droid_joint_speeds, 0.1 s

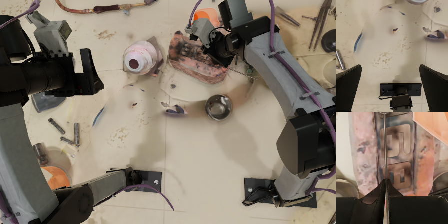R joints 20 116 99 -47 -23 -38, 422 -45 109, 24 51 -82, 90 -44 -1, 3. L joints 11 85 111 -87 6 10, 275 293 307, 49 -1 -87, -1 -100 0, 87. Camera 110 -29 732, 21 21 -96, 5 -98 -21

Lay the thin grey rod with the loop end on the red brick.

[-0.01, 0.07, 0.01, -0.02, -0.03, -0.01, 1.00, 0.00, 0.00, 0.00, 0.00, 0.00, 0.00, 0.00]
